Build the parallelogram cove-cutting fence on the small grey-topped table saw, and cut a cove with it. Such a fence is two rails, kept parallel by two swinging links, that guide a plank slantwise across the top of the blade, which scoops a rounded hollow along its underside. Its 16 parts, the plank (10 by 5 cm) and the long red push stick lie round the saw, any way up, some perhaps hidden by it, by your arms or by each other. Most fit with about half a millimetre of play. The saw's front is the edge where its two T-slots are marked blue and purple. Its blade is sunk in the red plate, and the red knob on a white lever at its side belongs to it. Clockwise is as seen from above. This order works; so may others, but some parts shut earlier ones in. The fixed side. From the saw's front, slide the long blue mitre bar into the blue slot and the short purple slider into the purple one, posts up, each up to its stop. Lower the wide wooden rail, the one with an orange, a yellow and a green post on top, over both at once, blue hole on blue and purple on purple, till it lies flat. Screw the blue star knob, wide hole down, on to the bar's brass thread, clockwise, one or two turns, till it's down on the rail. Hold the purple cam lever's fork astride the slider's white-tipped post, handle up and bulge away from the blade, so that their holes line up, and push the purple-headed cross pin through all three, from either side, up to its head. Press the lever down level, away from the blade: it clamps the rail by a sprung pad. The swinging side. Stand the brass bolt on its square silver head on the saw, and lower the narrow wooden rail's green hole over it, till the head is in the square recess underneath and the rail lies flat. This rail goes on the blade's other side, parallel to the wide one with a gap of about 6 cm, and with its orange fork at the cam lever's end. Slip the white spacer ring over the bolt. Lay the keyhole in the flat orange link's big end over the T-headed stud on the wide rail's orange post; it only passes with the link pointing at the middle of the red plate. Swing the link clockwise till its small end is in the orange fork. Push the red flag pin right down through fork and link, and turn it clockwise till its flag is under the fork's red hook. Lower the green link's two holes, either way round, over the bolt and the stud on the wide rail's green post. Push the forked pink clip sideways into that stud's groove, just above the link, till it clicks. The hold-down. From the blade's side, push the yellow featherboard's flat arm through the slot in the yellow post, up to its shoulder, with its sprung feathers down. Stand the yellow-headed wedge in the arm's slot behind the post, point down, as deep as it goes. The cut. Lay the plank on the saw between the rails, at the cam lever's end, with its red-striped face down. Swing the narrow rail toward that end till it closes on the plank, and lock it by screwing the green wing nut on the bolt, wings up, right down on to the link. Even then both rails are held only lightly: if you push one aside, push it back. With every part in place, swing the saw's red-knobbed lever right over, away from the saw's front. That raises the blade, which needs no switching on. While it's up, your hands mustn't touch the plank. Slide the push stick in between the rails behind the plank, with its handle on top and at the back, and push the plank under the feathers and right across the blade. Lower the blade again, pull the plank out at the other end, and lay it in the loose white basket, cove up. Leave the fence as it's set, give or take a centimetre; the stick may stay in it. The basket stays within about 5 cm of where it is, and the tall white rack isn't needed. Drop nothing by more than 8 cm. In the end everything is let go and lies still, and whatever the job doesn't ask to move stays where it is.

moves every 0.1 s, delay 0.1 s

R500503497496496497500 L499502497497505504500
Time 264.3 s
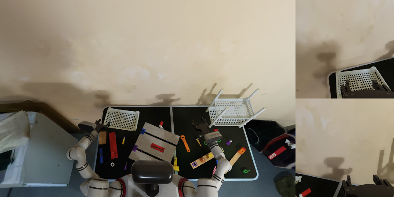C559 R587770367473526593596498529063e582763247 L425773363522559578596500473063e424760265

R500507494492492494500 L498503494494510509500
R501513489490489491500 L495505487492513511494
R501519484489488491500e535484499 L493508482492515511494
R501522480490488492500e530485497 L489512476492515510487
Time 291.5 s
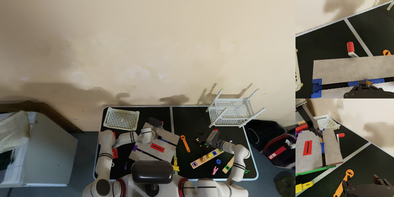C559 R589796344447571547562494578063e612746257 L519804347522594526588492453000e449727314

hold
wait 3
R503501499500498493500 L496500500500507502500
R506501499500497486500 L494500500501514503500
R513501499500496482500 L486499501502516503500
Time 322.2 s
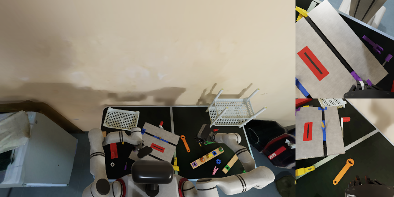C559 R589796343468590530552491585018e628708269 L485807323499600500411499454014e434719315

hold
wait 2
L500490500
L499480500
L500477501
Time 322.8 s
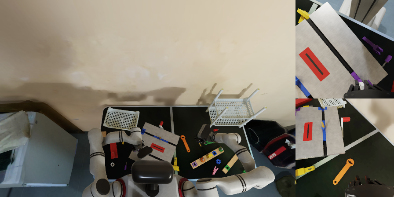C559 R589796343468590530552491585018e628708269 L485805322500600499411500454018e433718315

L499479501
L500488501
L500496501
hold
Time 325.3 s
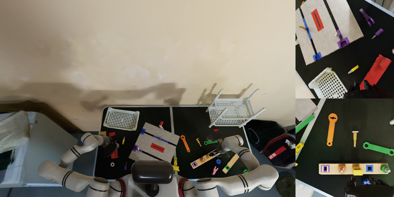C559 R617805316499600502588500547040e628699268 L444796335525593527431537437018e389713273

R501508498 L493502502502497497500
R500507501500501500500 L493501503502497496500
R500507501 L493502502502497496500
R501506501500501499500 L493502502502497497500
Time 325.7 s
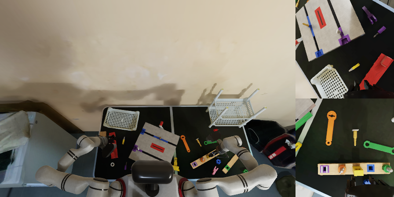C559 R617808315499600501589500545040e628701268 L442796336529591531435542436018e387714268

R501504500 L496501501
hold
hold
hold
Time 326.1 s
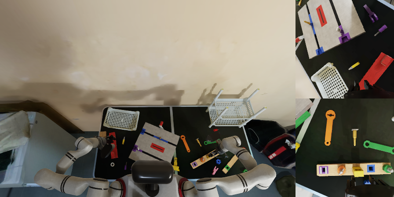C559 R617809315500600501589499545040e628702269 L440797336530590532437544436018e387714265

hold
R500507500
R499514499
R499511500
R499510500
R500510500
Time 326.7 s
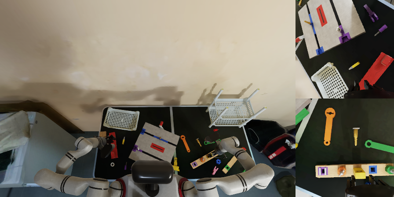C559 R617813315501600500589499545040e628705269 L440796336530590533437544436018e387714265

R499510500
R500506500
R500506500
R501507501
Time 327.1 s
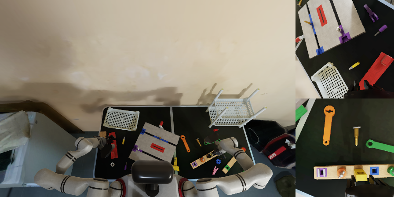C559 R617816315500600501589499545040e627707270 L440796336530590533437544436018e387714265

R500508500
R500507500
R500504501500500501460
R500502501499500501460
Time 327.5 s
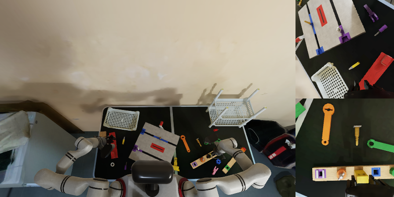C559 R617819315500600500589500545035e627709270 L440796336530590533437544436018e387714265

R499500500500501500471
R500500500500500500471
R500500500500500500471
hold
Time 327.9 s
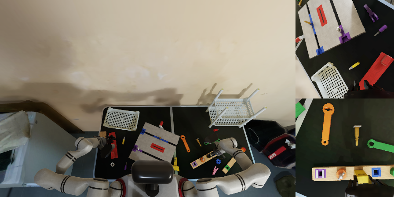C559 R617819315500600500589500545030e627710270 L440796336530590533437544436018e387714265

hold
hold
hold
R500489500
R500478500
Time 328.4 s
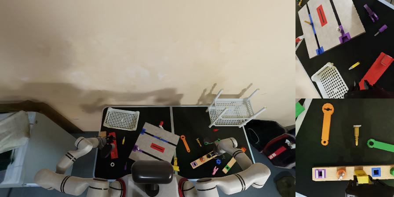C559 R617819315500600500590500544030e627709270 L440796336530590533437544436018e387714265

R496471502
R491469502
R482472505
R478475506
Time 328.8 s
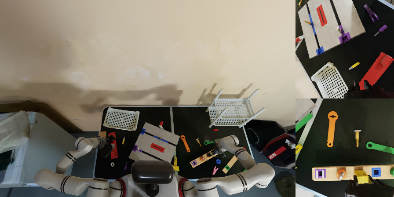C559 R613808315500600500590500544030e627702270 L440796336530590533437544436018e387714265

R474479507
R473480508
R471482508
R470483508
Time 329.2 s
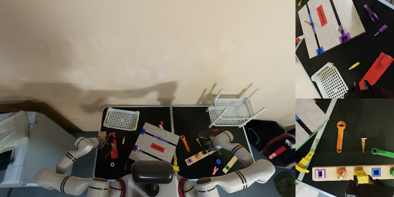C559 R603800318500600500590500543030e626699275 L440796336530590533437544436018e387714265

R470485508
R468486507e494505519
R468486507e492507520
R468487508
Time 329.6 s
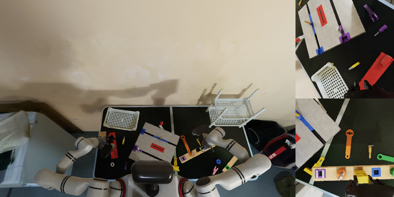C559 R590794320500600500590500543030e623699282 L440796336530590533437544436018e387714265

R468488508
R467488507
R467488506
R466489507
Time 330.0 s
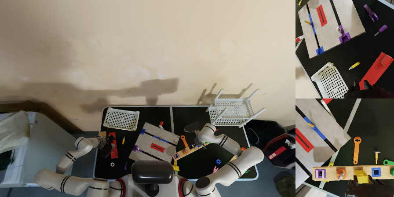C559 R578789323500600500590500543030e618700292 L440796336530590533437544436018e387714265

R466490507
R467490508
R467490507
R466490507
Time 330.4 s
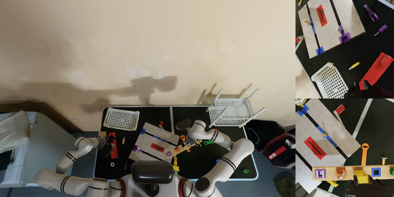C559 R565785326500600500590500543030e610701301 L440796336530590533437544436018e387714265

R466491507
R466491507
R466492506
R466493507e470504519
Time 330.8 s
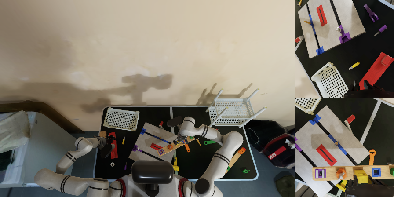C559 R551782329500600500590500544030e599700310 L440796336530590533437544436018e387714265

R466494507e469505517
R466494507
R466494506
R466495507
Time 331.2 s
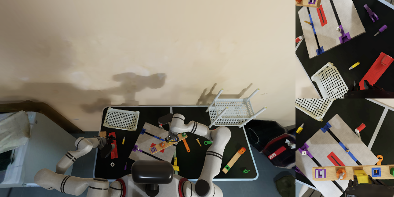C559 R538779332500600500590500544030e587701316 L440796336530590533437544436018e387714265

R466497507
R466498507
R466501506
R468502506
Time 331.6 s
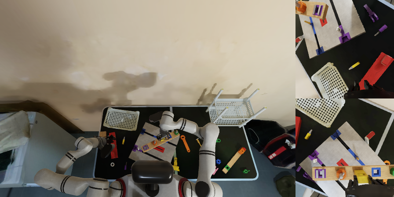C559 R524778335500600500590500544030e574700320 L440796336530590533437544436018e387714265

R478502503
R484506502
R487510503
R486510502
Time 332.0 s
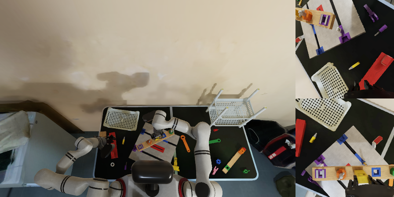C559 R516780336500600500590500544030e565701320 L440796336530590533437544436018e387714265

R488508501
R493504501
R497504500
R500506500
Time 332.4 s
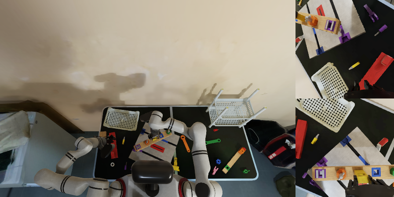C559 R512783337500600500590500544030e561703320 L440796336530590533437544436018e387714265

R500508500
R500508500
R499508499
R500507499
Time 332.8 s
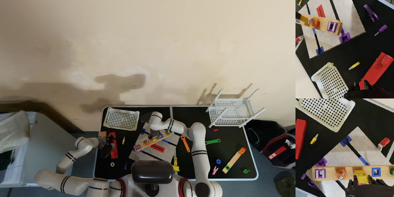C559 R512786337500600500590500544030e561704320 L440796336530590533437544436018e387714265

R500504499
hold
hold
hold
